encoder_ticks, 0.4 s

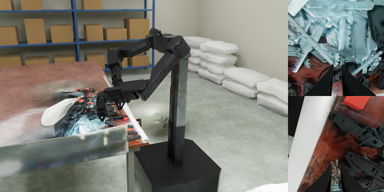R joints -65 20 112 -87 -41 28 53, 458 -49 48, 7 4 -100, 90 43 8, 15. L joints 49 -15 -70 59 68 32 -70, 619 101 47, -1 -10 -100, -12 -99 10, 14. Torso joints 51. Base. Camera 855 1685 796, -30 -89 -34, -95 32 0
1309,2272,3323,1053,1586,2370,2648,15,2610,1878,1256,2718,2819,2409,1249,14,51,0,0,2048

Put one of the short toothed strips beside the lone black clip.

1313,2272,3323,1060,1590,2370,2645,15,2610,1883,1255,2706,2819,2406,1252,15,51,0,0,2048
